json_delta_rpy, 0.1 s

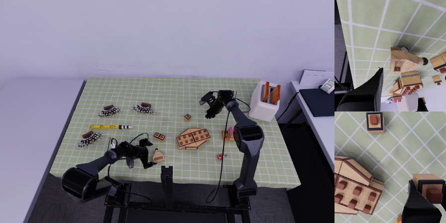R 428 -205 92, 14 12 -98, 70 -72 2, 31. L 183 135 63, 25 -52 -81, 96 26 13, 99. Camera -195 18 1016, 57 4 -82, 3 -100 -2

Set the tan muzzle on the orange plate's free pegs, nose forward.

{"right": {"position": {"x": 0.1, "y": 13.3, "z": -4.0}, "rotation": {"roll": 0.2, "pitch": -0.1, "yaw": -0.1}, "grip": 0.00}, "left": {"grip": 1.00}}
